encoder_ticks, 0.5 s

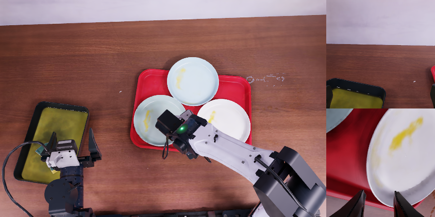R joints 44 98 60 -57 27 16, 247 -110 70, 27 -37 -89, 44 -77 46, 27. L joints 5 0 1 -5 0 0, 244 268 182, 99 8 -7, 8 -100 -1, 96. Camera 29 28 902, 37 -1 -93, -4 -100 0
2550,3162,2732,1401,2357,2227,27,2100,2052,2059,1994,2050,2048,96

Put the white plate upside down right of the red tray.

2560,3228,2809,1353,2339,2243,26,2100,2052,2058,1994,2050,2048,96
